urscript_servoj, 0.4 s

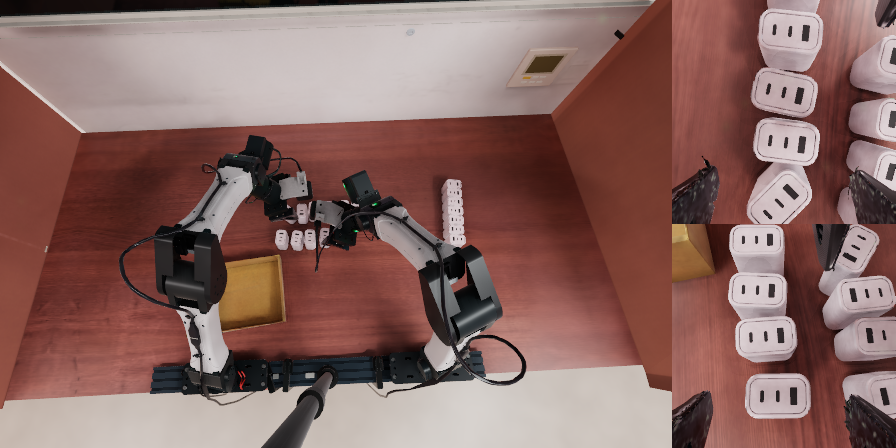R joints 23 107 68 -29 -29 -51, 347 -10 92, 11 59 -80, 99 -17 1, 69. L joints -13 124 99 -57 26 71, 423 79 93, 3 -46 -89, -100 -7 1, 69. Camera 49 -18 915, 36 -2 -93, -5 -100 0
servoj([0.4014, 1.8614, 1.1955, -0.4982, -0.5114, -0.8893]) # right
rq_move(65) # right
servoj([-0.2263, 2.1709, 1.7307, -1.0015, 0.4482, 1.2424]) # left
rq_move(66) # left

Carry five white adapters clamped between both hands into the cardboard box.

servoj([0.3969, 1.8869, 1.1883, -0.4886, -0.5394, -0.9038]) # right
rq_move(63) # right
servoj([-0.2310, 2.1756, 1.7119, -0.9886, 0.4553, 1.2504]) # left
rq_move(68) # left
